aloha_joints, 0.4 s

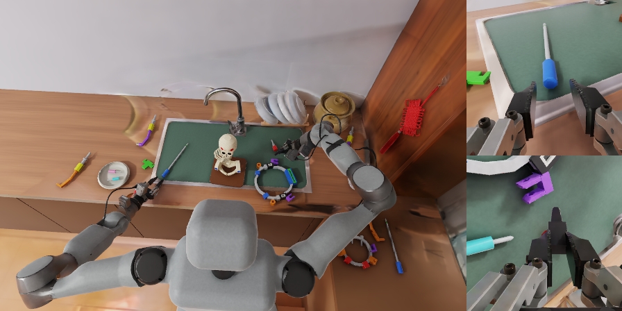R joints -121 -47 65 75 0 41 -20, 628 -228 83, 32 44 -84, 30 79 53, 16. L joints 133 -13 -60 -108 -67 -22 9, 456 369 25, 87 -38 -30, -40 -92 0, 31. Camera -163 -35 1227, 55 3 -84, 6 -100 0
[2.315, -0.231, -1.047, -1.883, -1.163, -0.390, 0.157, 0.31, -2.118, -0.820, 1.139, 1.307, -0.002, 0.723, -0.352, 0.16]

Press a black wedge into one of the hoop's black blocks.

[2.315, -0.231, -1.047, -1.883, -1.163, -0.390, 0.157, 0.32, -1.968, -0.863, 1.163, 1.616, -0.563, 0.681, -0.310, 0.01]
